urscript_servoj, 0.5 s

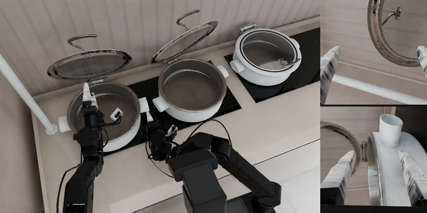R joints 53 137 -76 -60 -57 91, 444 13 120, 99 -7 -14, -14 0 -99, 61. L joints -18 97 -55 -67 7 93, 463 209 383, 94 -17 30, 30 -5 -95, 100. Camera -111 148 1120, 51 -17 -84, -32 -95 0
servoj([0.9176, 2.3901, -1.3218, -1.0551, -0.9976, 1.5845]) # right
rq_move(101) # right
servoj([-0.3185, 1.6998, -0.9654, -1.1665, 0.1225, 1.6283]) # left
rq_move(2) # left

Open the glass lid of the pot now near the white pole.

halt
